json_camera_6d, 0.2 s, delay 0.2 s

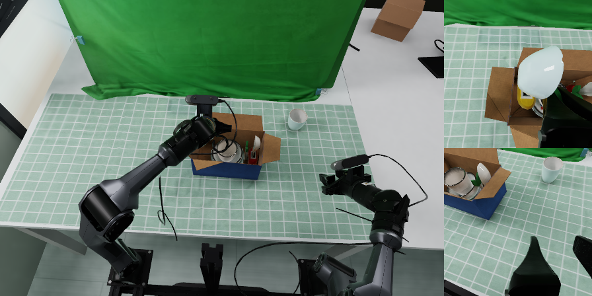R 329 83 823, -24 -21 95, 95 -23 19, 47. L -40 -70 853, 6 -13 99, 100 6 -6, 7. Camera 938, 3 -52 -85
{"right": {"position": [0.329, 0.083, 0.823], "rotation": [-0.179, -0.950, -0.258, 0.955, -0.231, 0.188], "gripper": 0.047}, "left": {"position": [-0.040, -0.070, 0.853], "rotation": [0.049, -0.990, -0.132, 0.997, 0.057, -0.056], "gripper": 0.007}}

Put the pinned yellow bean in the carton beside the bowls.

{"right": {"position": [0.329, 0.083, 0.823], "rotation": [-0.179, -0.950, -0.256, 0.954, -0.231, 0.189], "gripper": 0.048}, "left": {"position": [-0.040, -0.063, 0.883], "rotation": [0.088, -0.994, -0.064, 0.996, 0.089, -0.018], "gripper": 0.000}}
